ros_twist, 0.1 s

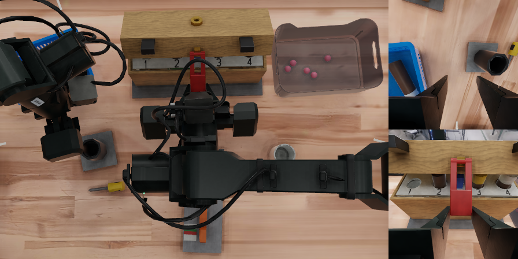R 146 -5 135, 84 2 -55, 3 -100 1, 26. L 110 228 94, -12 -11 -99, -96 -24 15, 38. Camera 2 1 858, 11 0 -99, 0 -100 0

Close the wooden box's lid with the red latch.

right_twist: {linear: {x: -0.010, y: 0.002, z: -0.048}, angular: {x: 0.02, y: 0.02, z: -0.03}}
right_gripper: {position: 0.022}
left_twist: {linear: {x: 0.000, y: 0.000, z: 0.000}, angular: {x: 0.00, y: 0.00, z: 0.00}}
left_gripper: {position: 0.038}
